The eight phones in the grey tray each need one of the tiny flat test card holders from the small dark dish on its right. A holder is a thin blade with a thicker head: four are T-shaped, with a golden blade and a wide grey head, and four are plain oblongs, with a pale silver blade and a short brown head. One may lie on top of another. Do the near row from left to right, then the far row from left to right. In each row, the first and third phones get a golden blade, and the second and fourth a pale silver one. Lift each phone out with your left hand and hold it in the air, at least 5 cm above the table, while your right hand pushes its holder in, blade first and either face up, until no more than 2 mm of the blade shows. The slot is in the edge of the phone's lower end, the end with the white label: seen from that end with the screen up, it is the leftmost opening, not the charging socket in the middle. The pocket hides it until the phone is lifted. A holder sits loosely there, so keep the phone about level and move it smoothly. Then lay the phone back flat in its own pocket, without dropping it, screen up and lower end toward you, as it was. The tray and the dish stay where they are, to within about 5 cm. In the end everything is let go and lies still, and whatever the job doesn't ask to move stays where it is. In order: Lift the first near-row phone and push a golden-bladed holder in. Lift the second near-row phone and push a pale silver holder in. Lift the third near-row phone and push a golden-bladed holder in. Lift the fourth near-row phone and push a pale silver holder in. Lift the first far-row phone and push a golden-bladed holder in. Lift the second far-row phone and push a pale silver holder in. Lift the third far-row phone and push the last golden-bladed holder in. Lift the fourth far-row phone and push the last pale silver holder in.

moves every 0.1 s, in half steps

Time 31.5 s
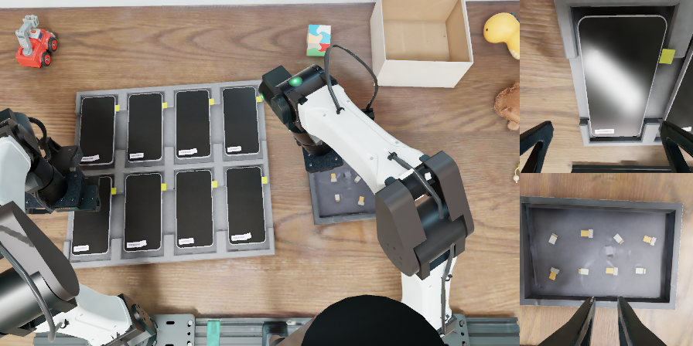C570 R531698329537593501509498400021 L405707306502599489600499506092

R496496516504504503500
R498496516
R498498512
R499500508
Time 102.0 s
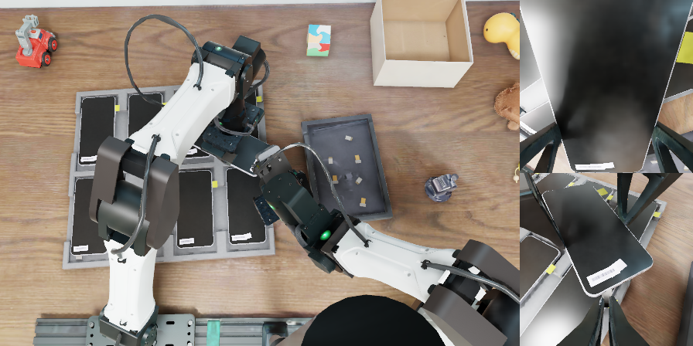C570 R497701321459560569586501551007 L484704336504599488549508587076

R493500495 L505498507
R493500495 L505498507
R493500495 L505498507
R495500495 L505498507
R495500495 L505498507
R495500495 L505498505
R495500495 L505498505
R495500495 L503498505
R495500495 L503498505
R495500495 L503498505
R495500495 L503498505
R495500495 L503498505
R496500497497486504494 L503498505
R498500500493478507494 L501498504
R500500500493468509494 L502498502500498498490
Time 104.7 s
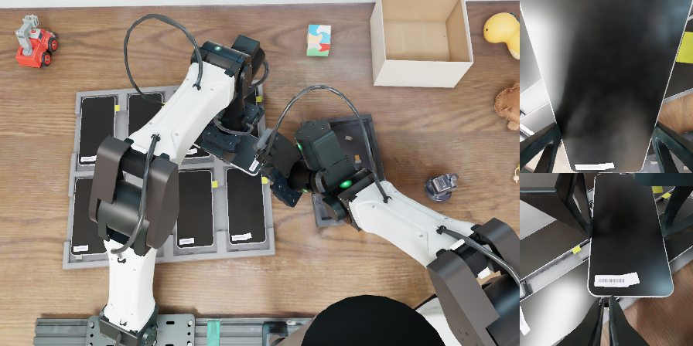C570 R496700322433567533551509585007 L484704336504599489549508587076

R496504516
R496504514 L504498499
R496504514 L504498499
R498504514 L504498499
R498504514 L504498499
R500504512 L506498499
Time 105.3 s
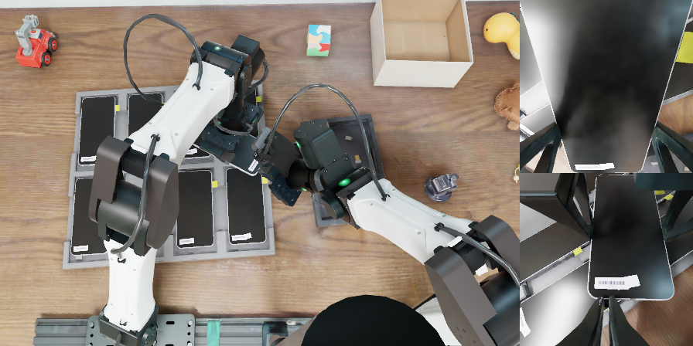C570 R496700323433566532550509586007 L483704336503599489549508587076

R502504512 L506498499
R502504512 L506498499
R502504510 L506498499
R504504511 L506498499
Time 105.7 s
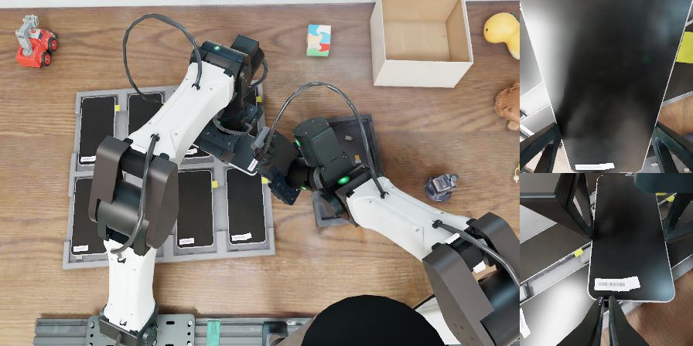C570 R495700323432566531549510587007 L483704336503599489549508587076

R505504509 L509498497
R507504509 L509498497
R507504509 L509498497
R507504509 L509498497
R505504507 L509498497
R505504507 L509498497
R505502507 L509498497
R505504507 L509498497
R505504507 L509498497
R505504507 L509498497
R506502503502502498520 L509498497
R505500497502502498520 L509498497
R513502494504504499514 L509498495
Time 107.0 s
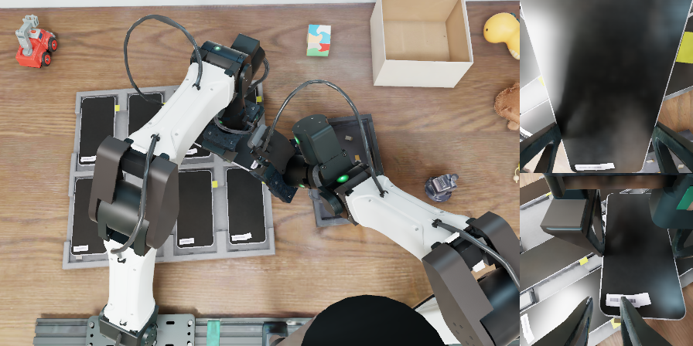C570 R492697323427562530545510589025 L486704337506599490549506587076

R534520489501508494500 L499498494
R559536485498514488500 L479500505501502508490
R570546478494516483500 L470500510502500512490
R572556481491518480500 L472500508502500510490
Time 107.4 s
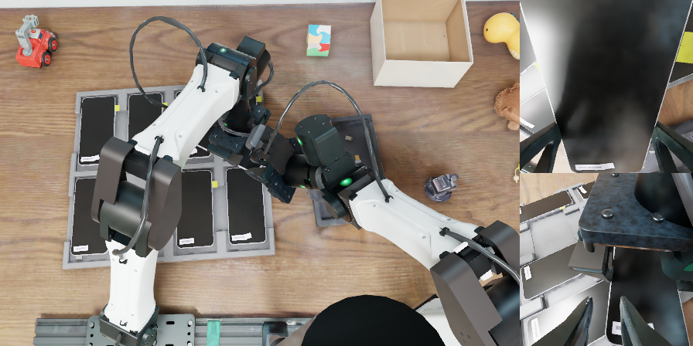C570 R491693322423557529541509591025 L488704335509599488549507587076

R567566486491518480500 L478500511505500509490
R563578487489518478500 L482500509503500507490
R561584487489518476500 L489500506
R558584491489518476500 L495500503
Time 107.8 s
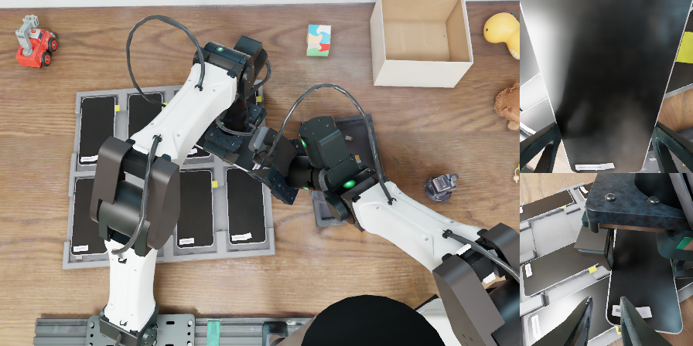C570 R492693321422556529540508591025 L485704336505599489549507587076

R558590489487518476500
R560596489486518476500
R561596487484518473500
R561590487484518475500
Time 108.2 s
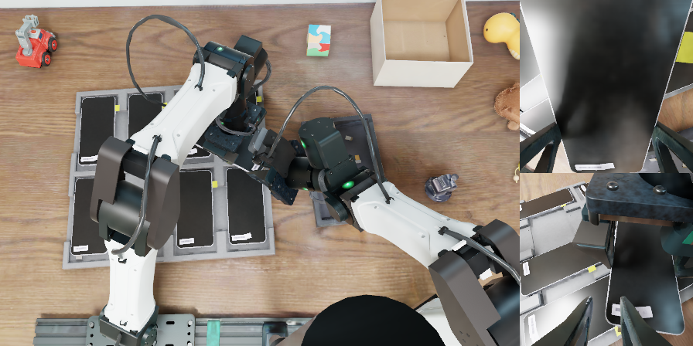C570 R492694321422556529539507592025 L485704336505599489549507587076

R561584487486520476500
R560584489484520475500
R560584489484520475500
R560582489486520476500
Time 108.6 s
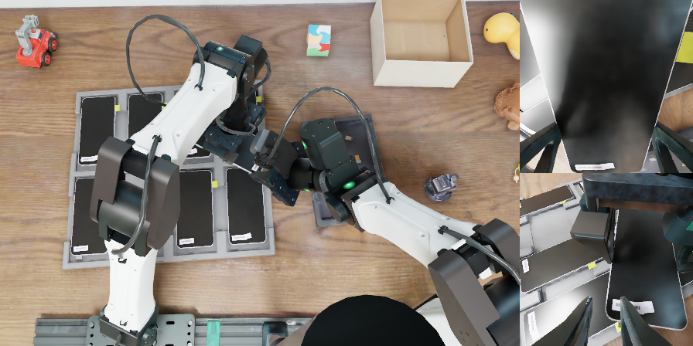C570 R493697321423557528540508591025 L485703336505599489549507587076

R554574490487518478500
R541554496493516481500
R535544499494514483500
R530538501494514485500 L500496500
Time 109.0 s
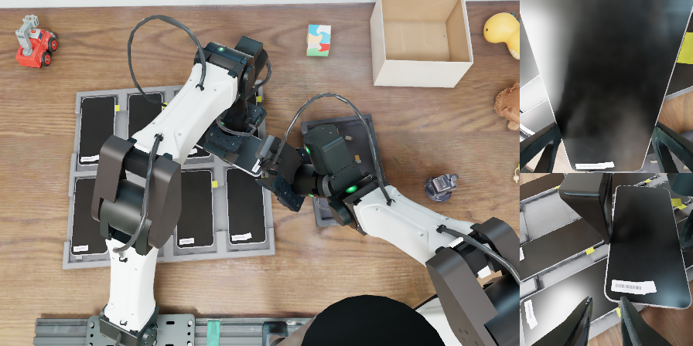C570 R496700319426561529542509590025 L485704336504599489549508587076

R526530504496512487500 L500494502
R522526503498510490500 L500494502
R502500510 L502494500
R484470514509498507500 L502496498
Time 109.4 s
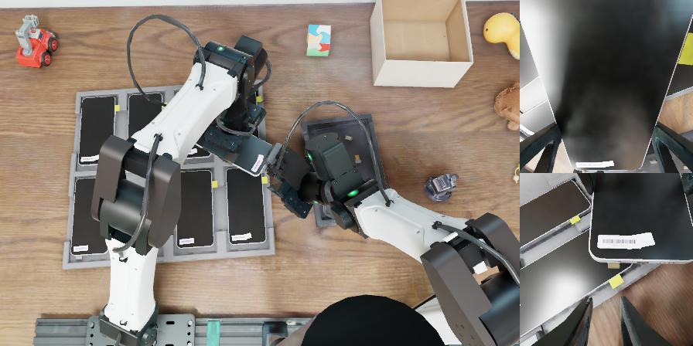C570 R502709318434569530549509587025 L485704336504599489549508587076

R480468511507496509500 L502496498
R480470509507496509500 L502496498
R480470509507496509500 L502496498
R483472507505496509500 L502496500
